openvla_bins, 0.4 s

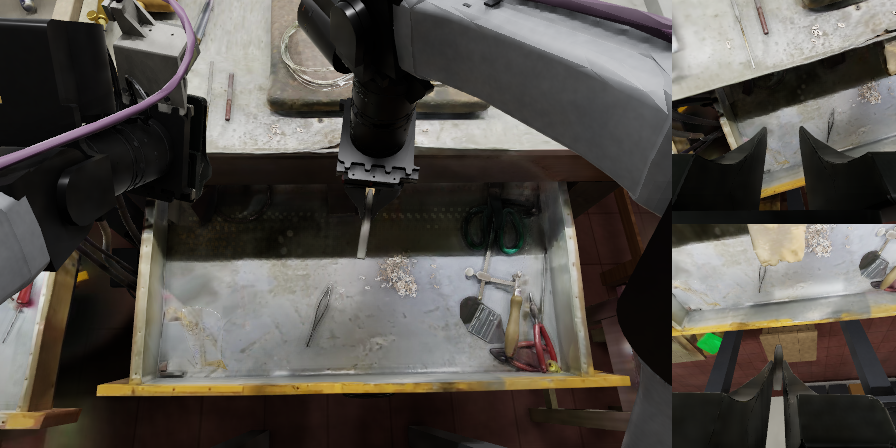R 37 -23 512, -1 39 92, 99 11 -4, 9. L -163 -67 499, 19 -34 92, 97 23 -11, 31. Camera 531, 2 -37 -93

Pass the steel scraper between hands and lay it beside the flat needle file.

104 115 128 128 151 181 0 172 177 116 162 151 157 95
